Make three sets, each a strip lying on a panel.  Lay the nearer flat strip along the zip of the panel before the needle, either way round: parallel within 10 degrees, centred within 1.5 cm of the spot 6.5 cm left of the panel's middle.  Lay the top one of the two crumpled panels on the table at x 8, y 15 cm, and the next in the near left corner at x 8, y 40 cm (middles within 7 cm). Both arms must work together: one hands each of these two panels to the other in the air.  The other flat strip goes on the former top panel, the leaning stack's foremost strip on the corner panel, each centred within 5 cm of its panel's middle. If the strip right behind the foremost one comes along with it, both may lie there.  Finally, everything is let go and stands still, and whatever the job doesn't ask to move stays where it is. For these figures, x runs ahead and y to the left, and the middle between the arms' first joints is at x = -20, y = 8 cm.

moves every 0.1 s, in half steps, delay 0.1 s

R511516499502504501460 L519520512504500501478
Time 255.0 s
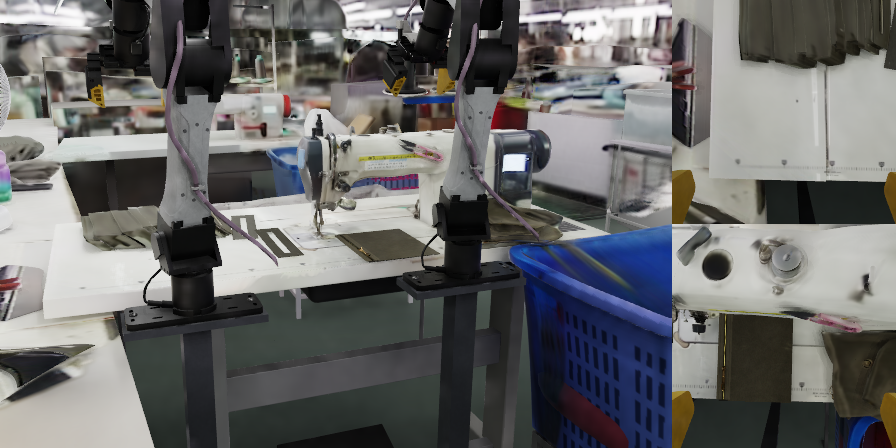C516 R540532592483588544593500536094 L411533546483589543594502534094

R524530497504506501460 L538538526508500502478
R531534493508508502460 L552548530510500503490
R533528489514508502477 L553544524511496503500
R529526488514506502489 L551542524513492504500
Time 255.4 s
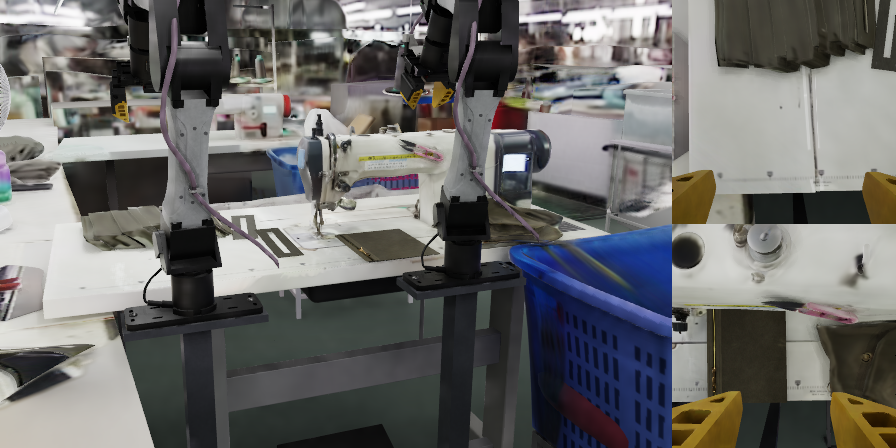C516 R544539592486589544595500531039 L418540552485588546595501530072

R528528490511504503500 L549544525511490503500
R528530492511504503500 L547546524511490503500
R527532493511504503500 L544546526511488503500
R526530491513504504500 L544544526513488504500
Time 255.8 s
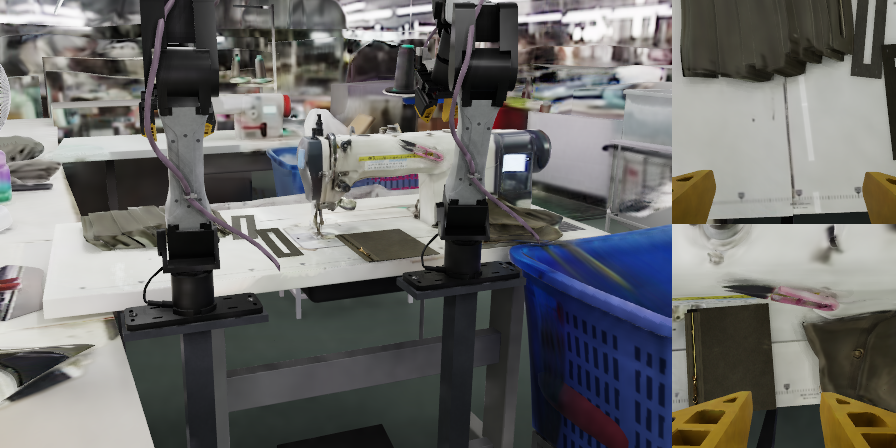C516 R550546591488586549597499525033 L428550558485585551596501528072

R525530493513504504500 L544542526513488504500
R525530493511504503500 L543544525513488504500
R523530492511502503500 L540542527513490504500
R525530495511502503500 L539544529513490504500
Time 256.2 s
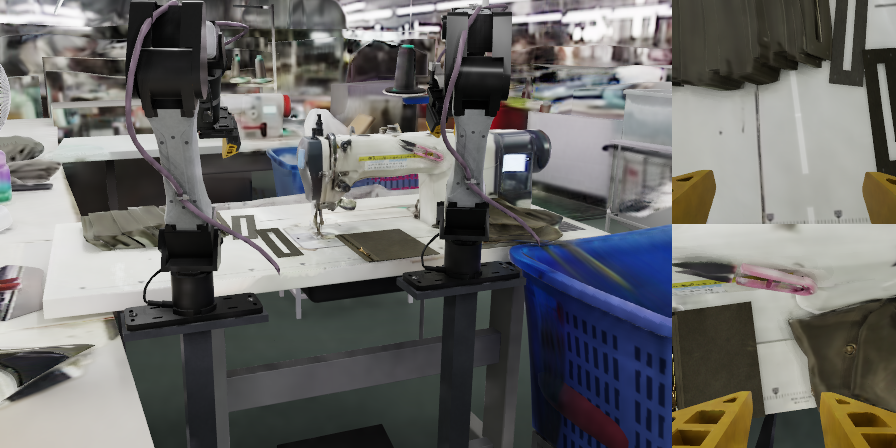C516 R556554590491584553598499519033 L438559563484581556596500528072

R525530495513502504500 L541548529513490506500
R525530495514502502500 L541554529511490505500
R523532494511502503500 L541558529509490505500
R523530494511502503500 L539556530509490505500
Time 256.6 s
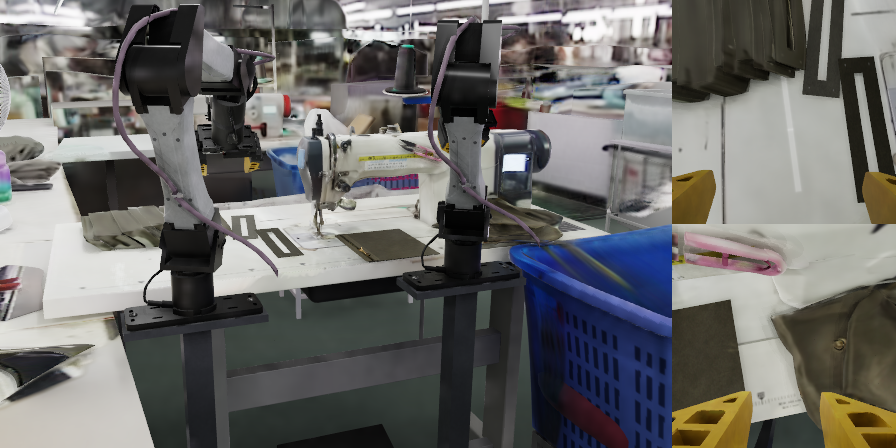C516 R562561589493582557599499514033 L447567569483577562596499527072

R522530496512502502500 L539554530509490505500
R524530497514502502500 L539556530509490505500
R524530497514504502500 L539558530511490505500
R524530497513504504500 L537558530508490507500
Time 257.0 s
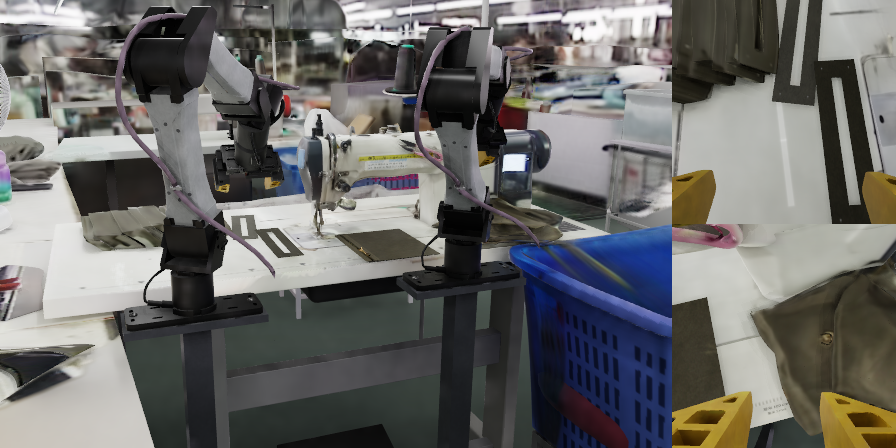C516 R568569588496579561600499508033 L456577575482573566596499527072

R521530498511502503500 L533562529507492506500
R521530498512502502500 L531562530508492507500
R520528497512500502500 L527558527507492506500
R511516499510498501500 L516542515505492506500
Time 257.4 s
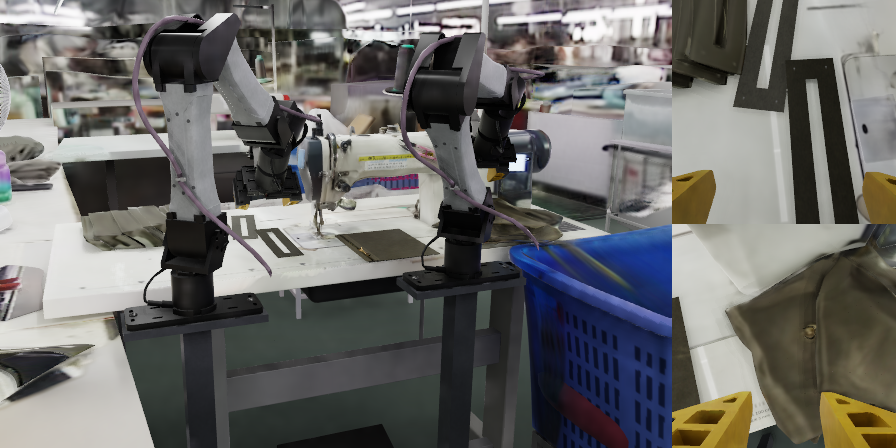C516 R573576587499577564600500502033 L464587581481570569596499527072

R508510500510498501500 L508534515503492503500
R509506505512498502500 L505528518506494502500
R510510503510500501500 L506530516503494503500
R506508502508498500500 L506526514
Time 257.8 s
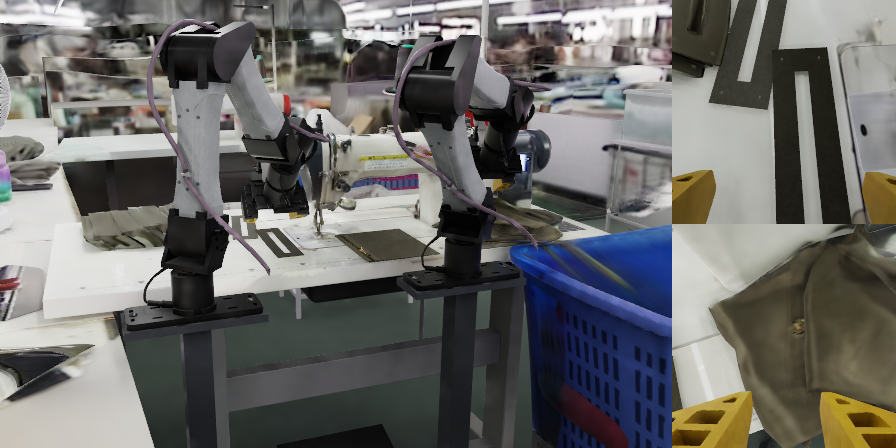C516 R576580586500575566600500500033 L467594584479570568596500529072

R503506503508498502500 L507518512504496501500
R503502503506498502500 L506510516506496500500
R503502505506498502500 L506506516506496502500
R503502505506496500500 L506508514506496502500
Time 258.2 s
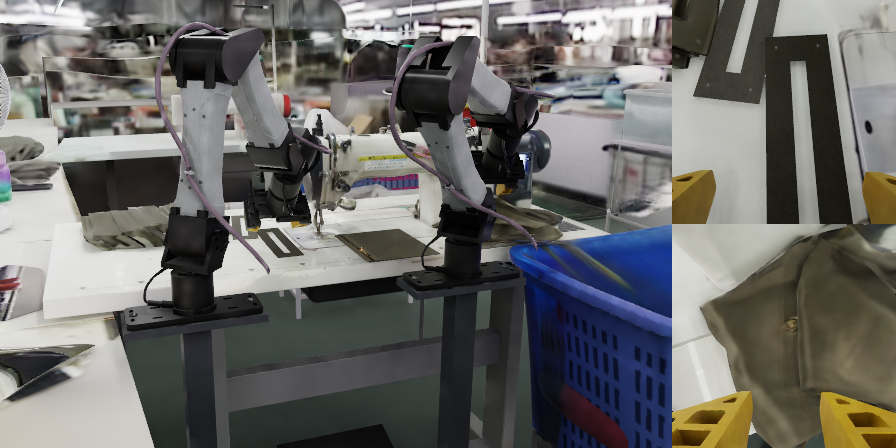C516 R577582586501574567600501499033 L467599585479570568596501529072

R503504503506498500500 L507506517506496502500
R503504503506498502500 L507502517506496500500
R501500504506496502500 L506496516506496500500
R499496504506496502500 L506490516508496500500
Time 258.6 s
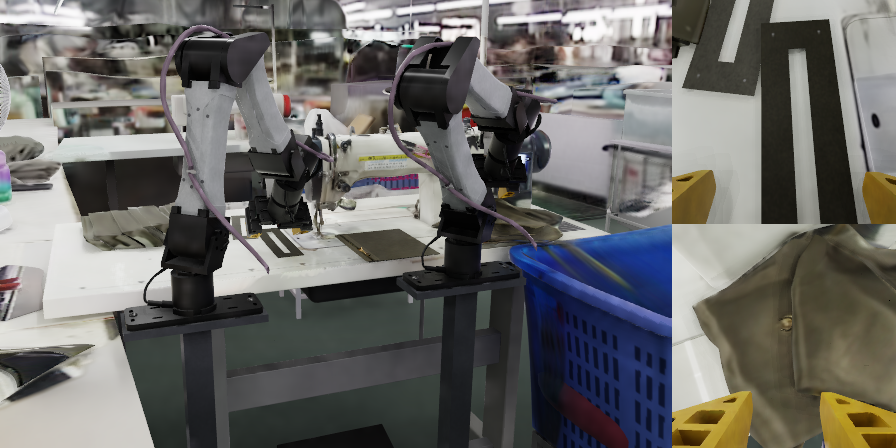C516 R579583585501573568600501498033 L468602585478571567596502529072

R496494505504496499500 L506486516508496500500
R496494505504496499500 L506486516508496500500
R496494505504496499500 L506486516508496500500
R498494506 L506484516508496500500
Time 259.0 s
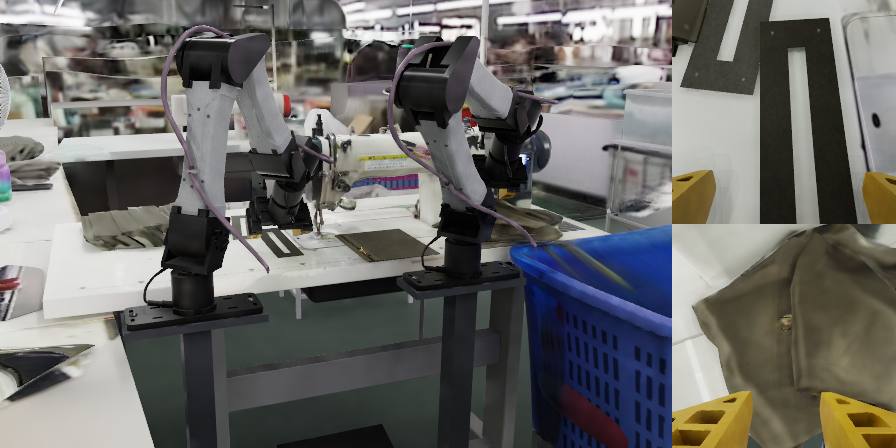C516 R579583585501573568600501498033 L468603585478571567596502529072

R496494505 L504486514506498500500
R497496503 L503488511
L500494506
L501498502
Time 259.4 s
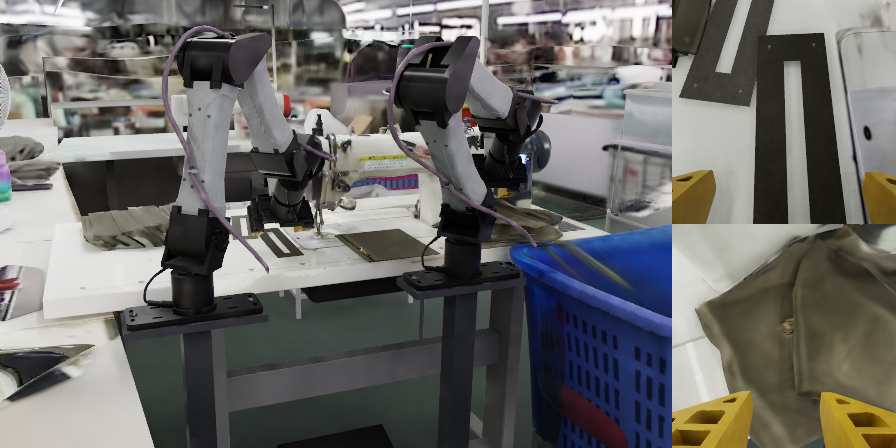C516 R578583586500572569600501499033 L469601587477569569595501530072

hold
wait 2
L501510502
L503520503500498500500
L502526501
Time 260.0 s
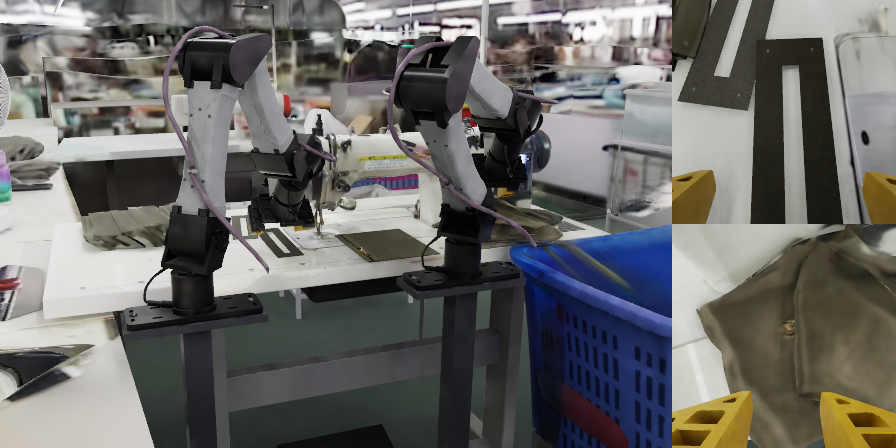C516 R578583586500572570600501500033 L469601588477568569595501531072

L501524498
L500518500
L501518498
L499522498498498499500
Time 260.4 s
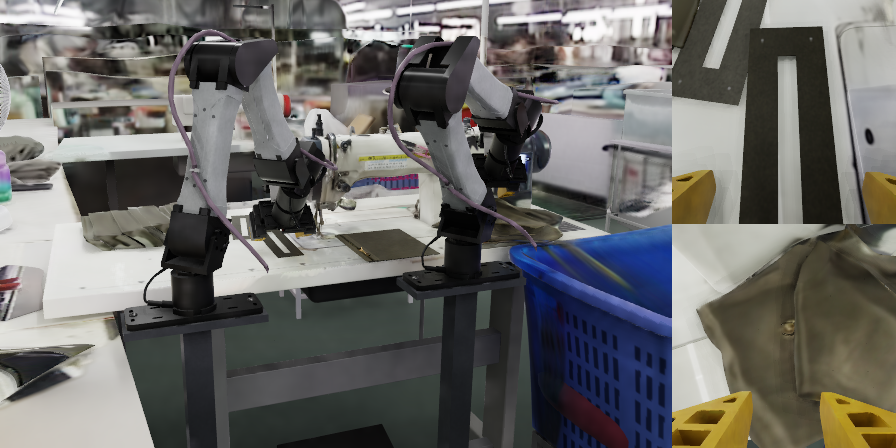C516 R578583586500572570600501500033 L469605588477568569595501531072

L499520496
L497514495
L497508495
L497506495
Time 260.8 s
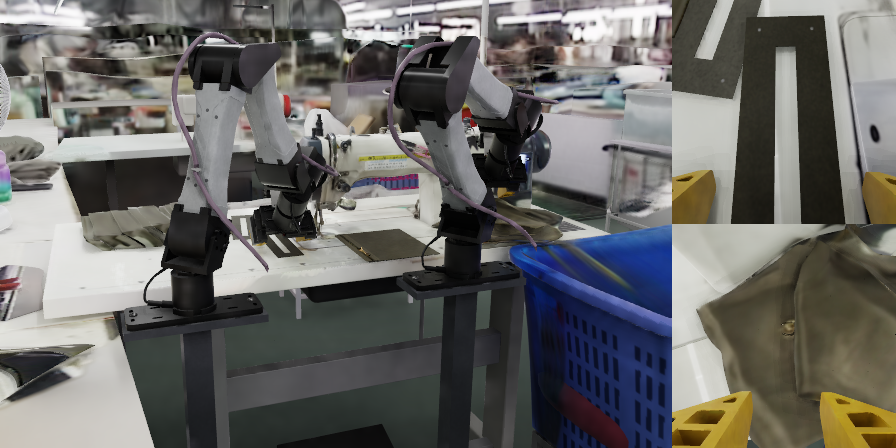C516 R578583586500572570600501500033 L470607589477569569595500532072

L497506495
L497506495
L497506495
L497504495
L497504495
L497504495
L497504495
L497504495
L497504495
L497504495
L497504495
L499504496
L499502498
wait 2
L501504498500500500495
L501506498500500500495
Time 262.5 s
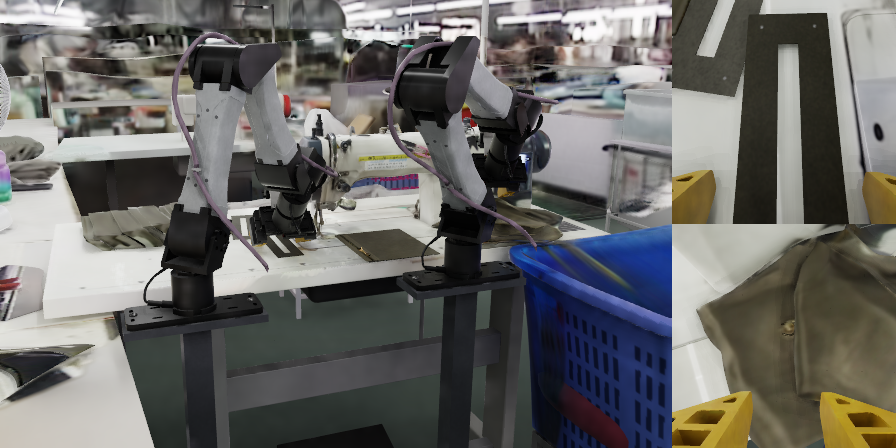C516 R578583586500572570600501500033 L469607588476569569595501532071

L500504500500500500495
L500504500499500502495
L500504500499500502495
L500504500499500502495
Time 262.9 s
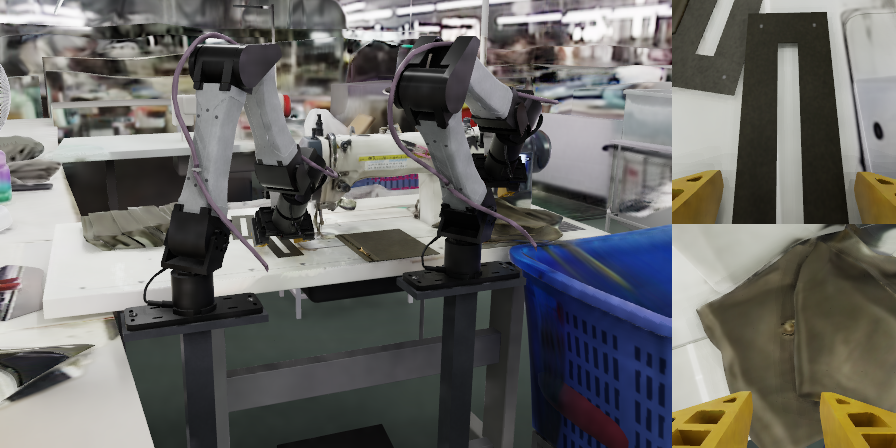C516 R578583586500572570600501500033 L469608588476568569595500532063

L498504499499500502495
L498504499499500502495
L498504499498500501495
L498504499498500501495
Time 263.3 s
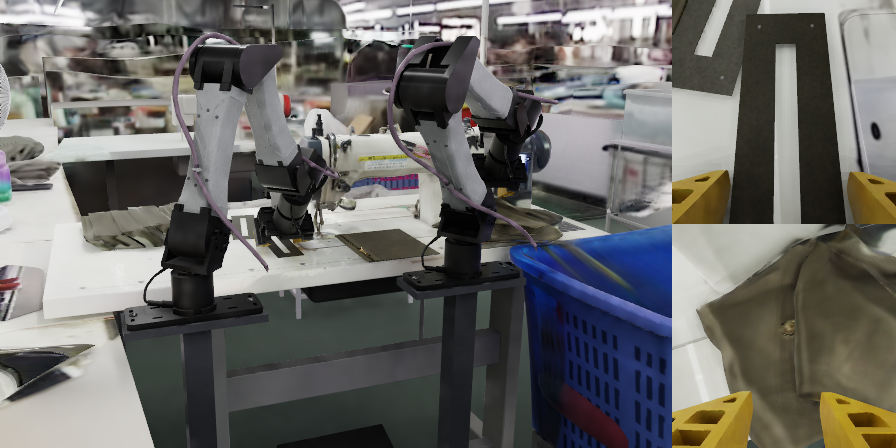C516 R578583586500572570600501500033 L470608588476568569595500532056

L498502499498500501495
L498502499498500501495
L498502499500500500495
L506458481500500500495
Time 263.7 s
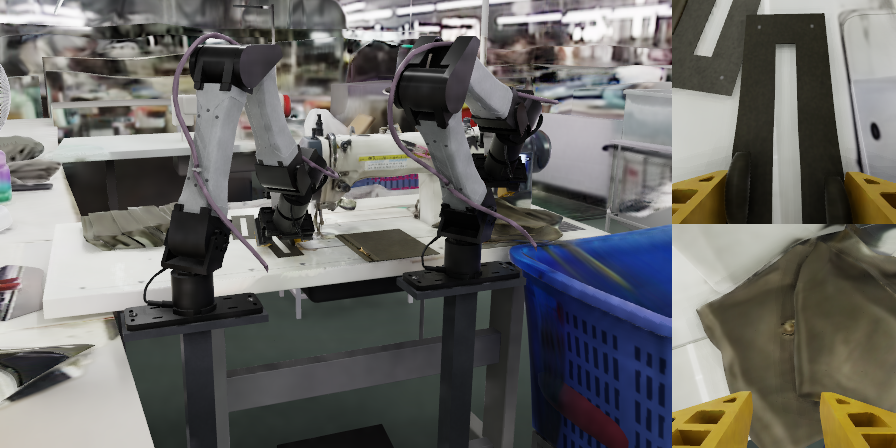C516 R578583586500572570600501500033 L470608588476568569595500532054

L512414460498498501509
L532386436
L554364437517498491500
L562376446525496485500
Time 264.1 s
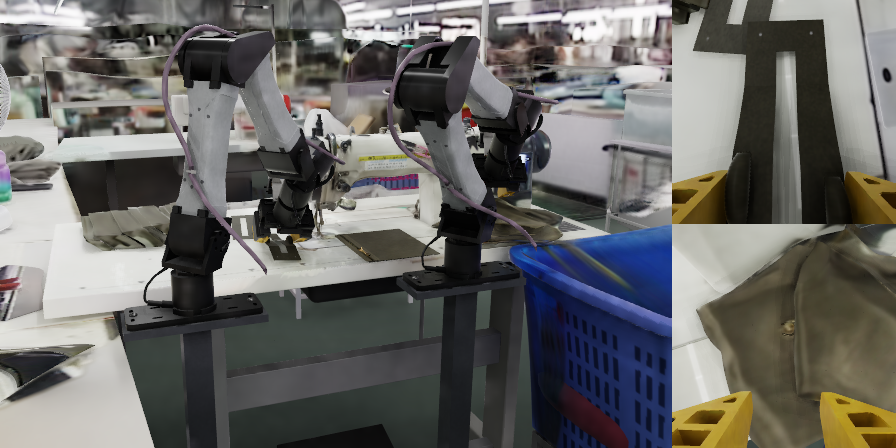C516 R578583586500572570600501500033 L472599575473574562595511529054

L555398450524492484500
L546418451521490485500
L538430472519490485500
L553428483522490482500
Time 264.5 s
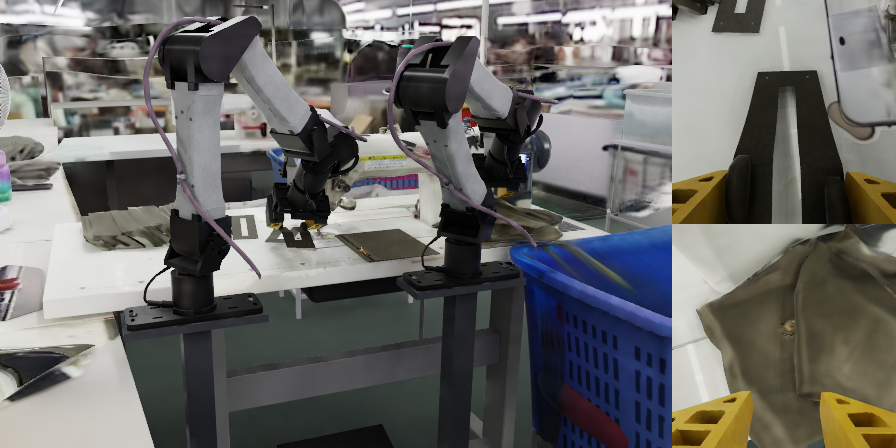C516 R578583586500572570600501500033 L478592564472573563595512529054

L568428483522490482500
L584430477523492480500
L566442488521492479500
L569462508518490482500
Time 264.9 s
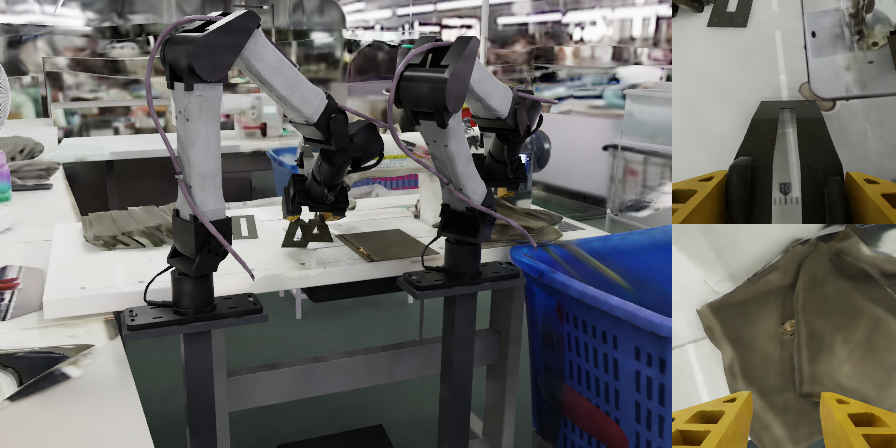C516 R578583586500572570600501500033 L487586558473571565595510529054

L576476519513490485500
L591482523512494487500
L574478518510494486500
L565478519510494486500
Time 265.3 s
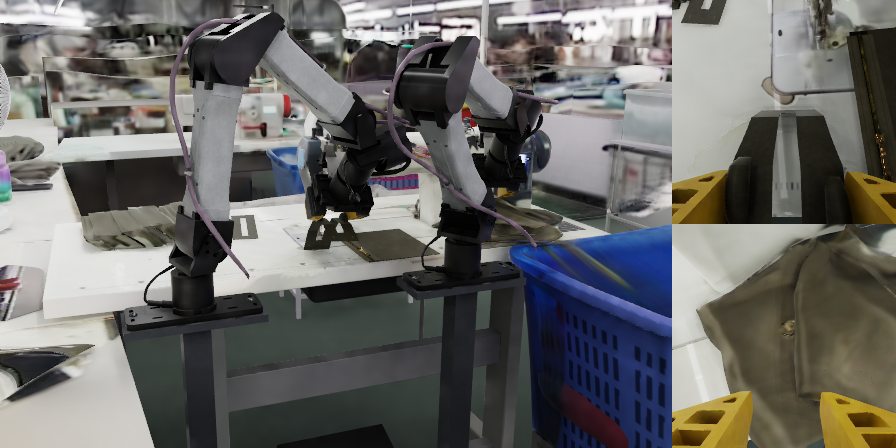C516 R578583586500572570600501500033 L498587559472570566595508531054

L558476522510494486500
L556480523510496486500
L551480519510498488500
L543478517509498490500
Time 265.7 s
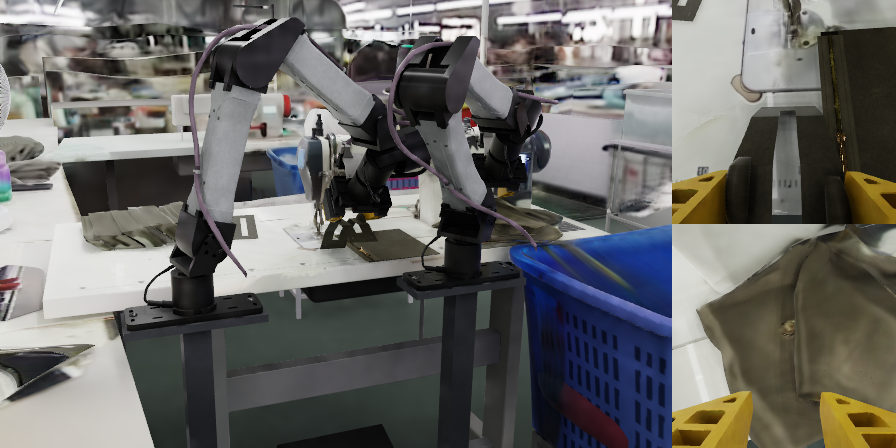C516 R578583586500572570600501500033 L505588561473570566594506532054

L538478513509498490500
L535476515509498490500
L533476514509498490500
L533476514509498490500
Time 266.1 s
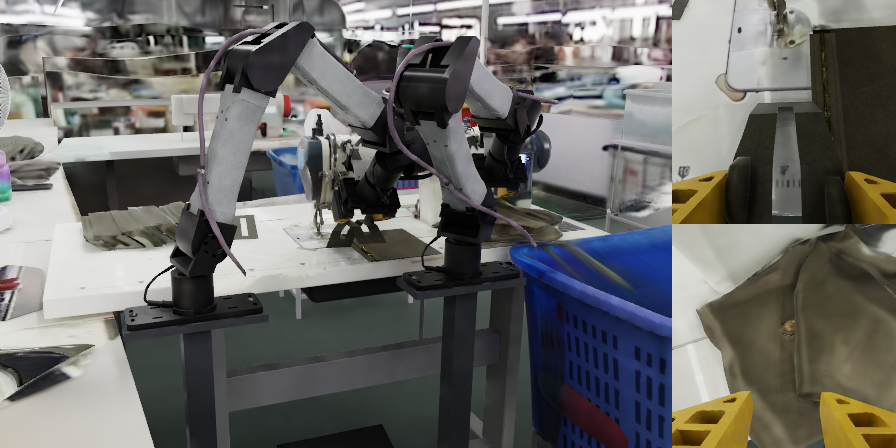C516 R578583586500572570600501500033 L509589563472569567594506533054

L534478512507498490500
L530476511507498490500
L524476509507500490500
L519474508507500490500
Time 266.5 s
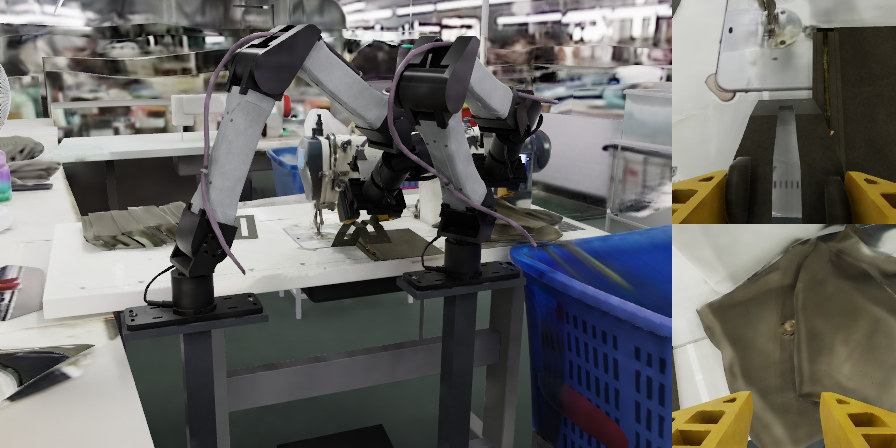C516 R578583586500572570600501500033 L511589564472569567594506533054

L517474505507500492500
L517474505507500492500
L517474505507500492500
L515478506507500492500
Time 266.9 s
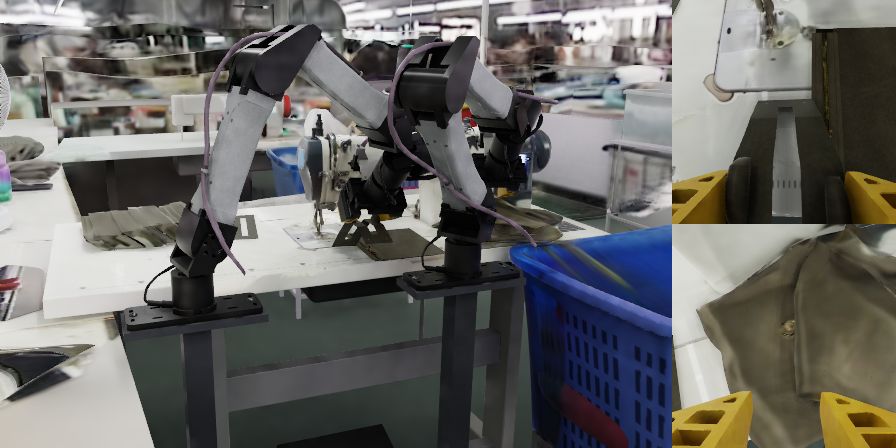C516 R578583586500572570600501500033 L512588564473569567594505533054

L509482505504498493500
L505486504504498495500
L503488503
L500492500
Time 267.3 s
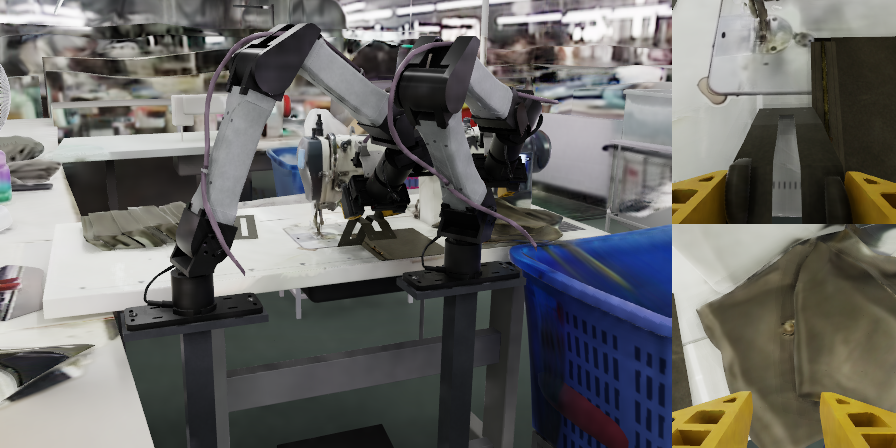C516 R578583586500572570600501500033 L514587564474568568594503534054

L500494500
L500494500
L500494500
L500494500
L500494500
L500494500
L500494500
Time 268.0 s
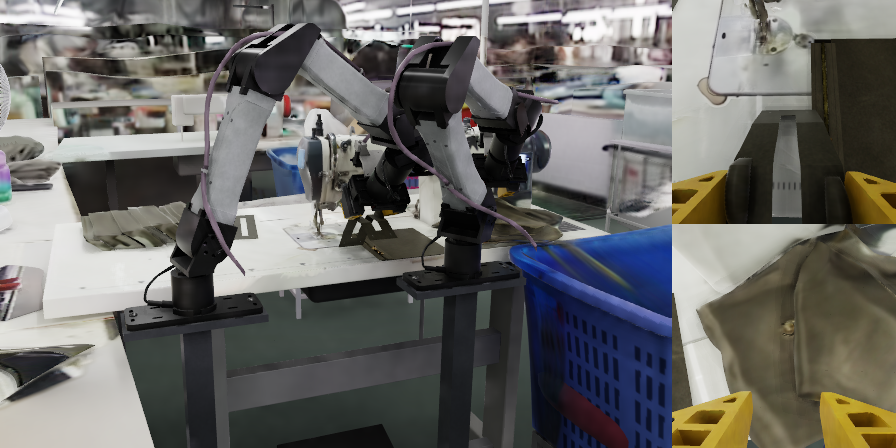C516 R578583586500572570600501500033 L514587564474568568594502534054

hold
hold
hold
hold
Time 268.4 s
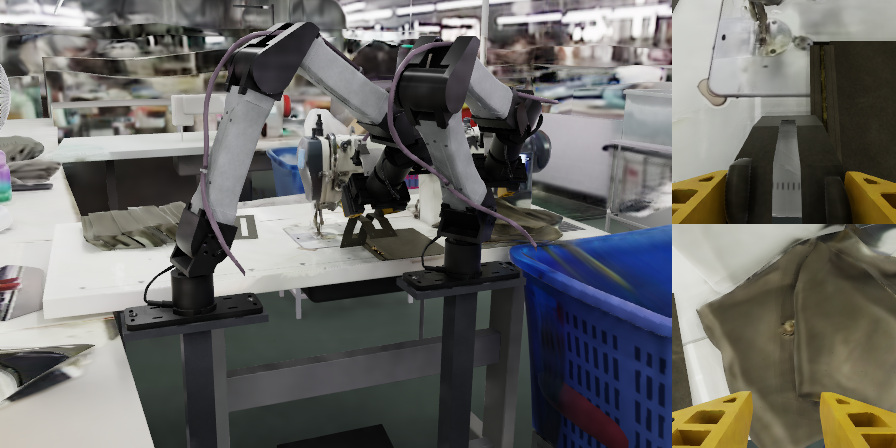C516 R578583586500572570600501500033 L514586564474568569594501534054

hold
L503472511513504504500
L507442525526506510500
L516446551532506512500
L524464574532504512500
L518488574525502516500
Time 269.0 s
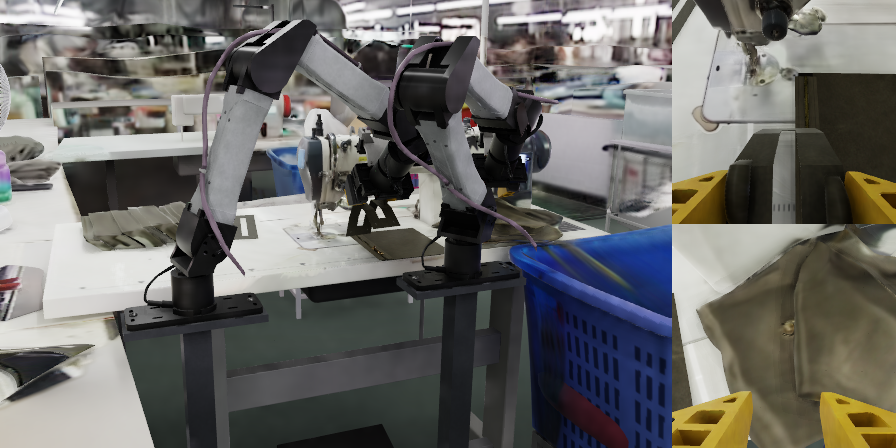C516 R578583586500572570600501500033 L517578569477559577595496532054

L500520569512502522500
L482544566503500524500
L480548561499500523500
L482544545496500520500
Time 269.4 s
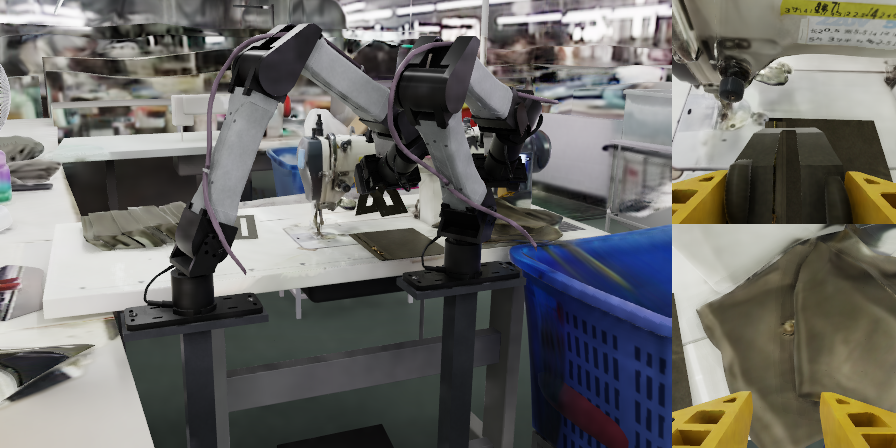C516 R578583586500572570600501500033 L520575579477549584595493530054

L483544537495500517500
L485542535494500513500
L484540533495500511500
L485544531493500510500
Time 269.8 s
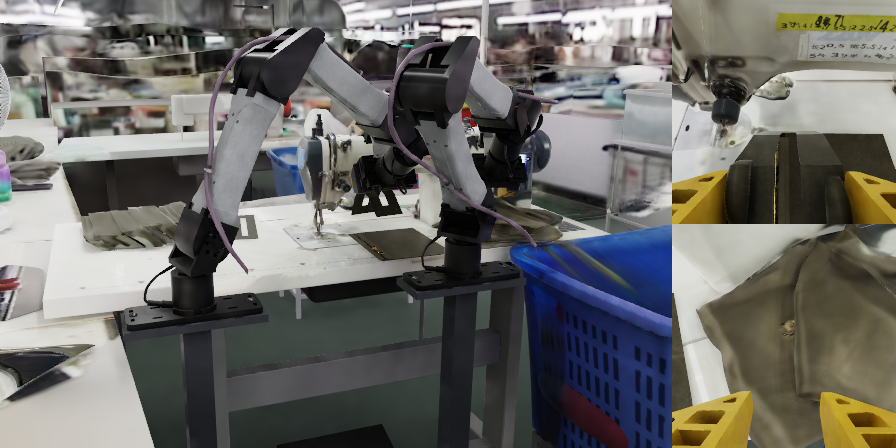C516 R578583586500572570600501500033 L519576583476547585595496530054

L486546527493500510500
L488548528491500510500
L488550528491500510500
L491546524491500508500
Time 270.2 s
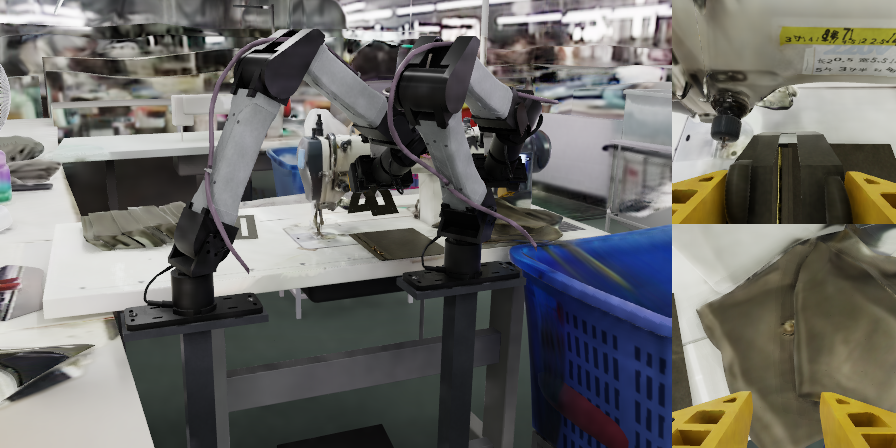C516 R578583586500572570600501500033 L517576586474546585595497530054

L494544519492502506500
L495542515492502506500
L496544513490502505500
L495546511490502505500
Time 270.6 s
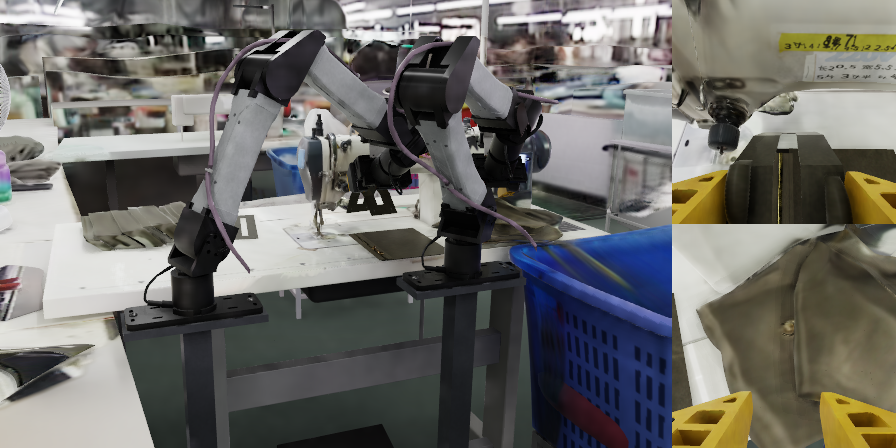C516 R578583586500572570600501500033 L517576588474546585595498530054

L495544511490502505500
L495538509493502504500
L499524504495500503500
L500512500
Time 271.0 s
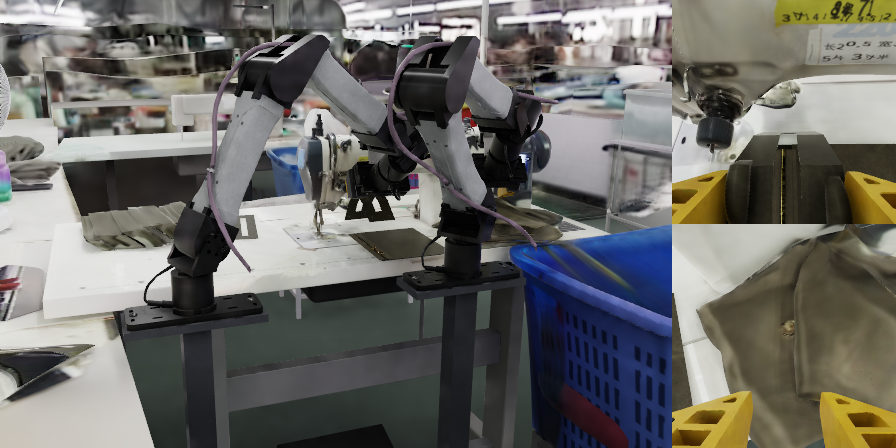C516 R578583586500572570600501500033 L516581589473548584595500530054

L498506499
hold
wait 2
R503514520508500500500 L498518493496500499500
R508526538515502500500 L498538487492498498500
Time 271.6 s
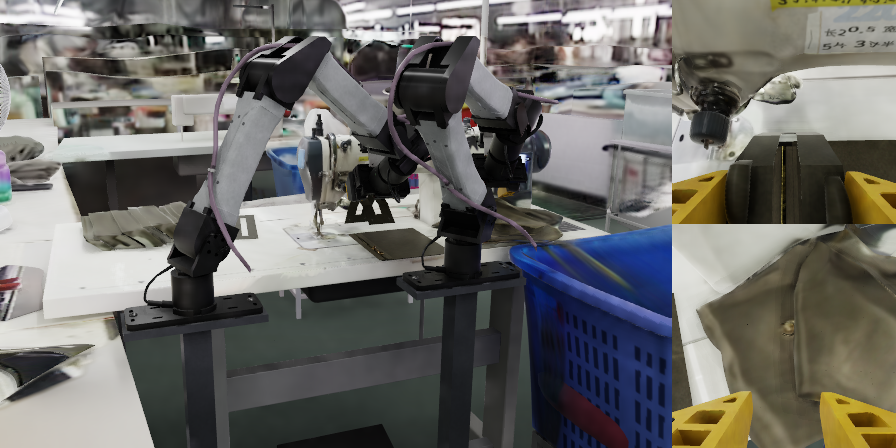C516 R580582588502569572600498499033 L516582589474549583595501530054

R503550540511502505500 L502552471485498495500
R492566535507502512500 L508562459479498494500
R487568521502502513500 L516560453474500488500
R485568508498500514500 L523556452474500484500
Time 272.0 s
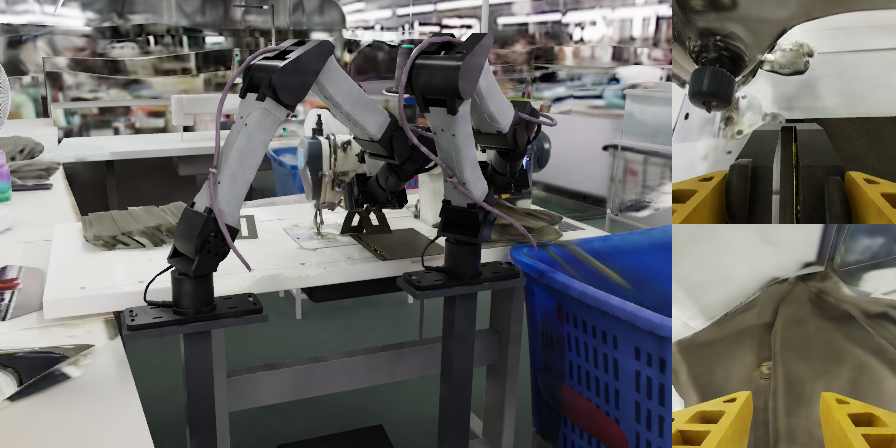C516 R582586595504561579600495498033 L514589586471556578595505531054

R484564499494500513500 L529554461478500483500
R485556495495498511500 L529554471482500484500
R483542495495498509500 L524540482489500486500
R483532495496498507500 L518536489494502492500
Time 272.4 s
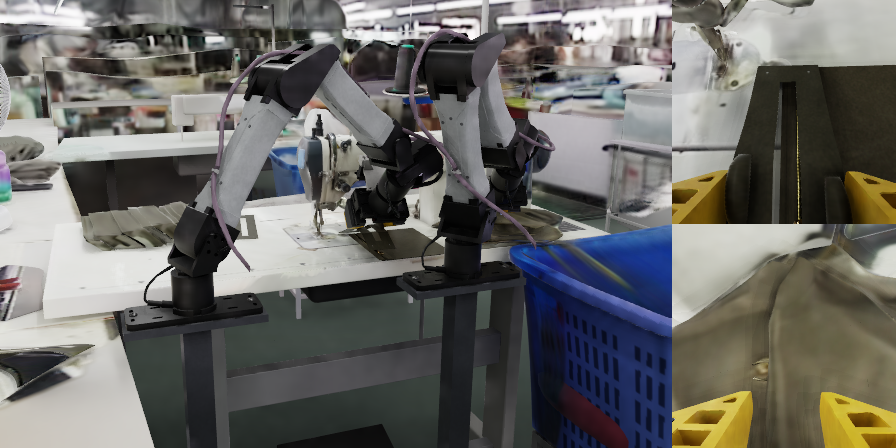C516 R583594596504561579600498497033 L515597581474566570595504532054

R485524495496498507500 L514530496498502493500
R485522495496498507500 L509532497
R485520495496498507500 L504530495
R485520495496498507500 L501530490
